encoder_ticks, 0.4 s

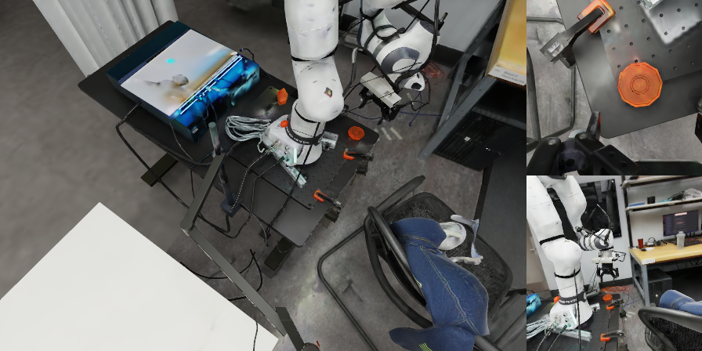R joints 44 -12 19 -169 6 145 -17, -134 -231 111, 10 19 -98, 96 -29 4, 88. Camera -252 569 977, 28 -37 -88, -80 -60 0
2544,1909,2262,121,2119,3702,1856,88

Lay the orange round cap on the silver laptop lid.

2557,1875,2274,96,2128,3724,1879,88
